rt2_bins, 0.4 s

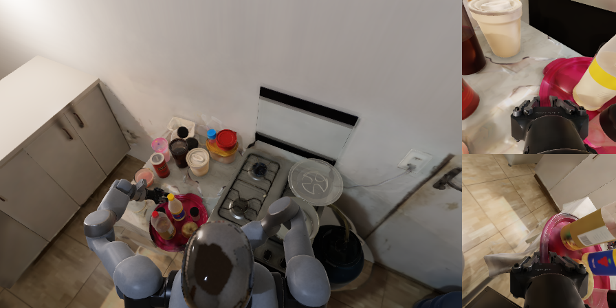R 282 239 12, 32 62 -72, 78 27 57, 20. L 548 330 18, 22 -67 -71, -93 -37 6, 23. Camera -125 -38 1422, 57 3 -82, 3 -100 -2

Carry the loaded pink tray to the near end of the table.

0 128 128 128 128 128 128 174 128 128 128 128 127 127 168
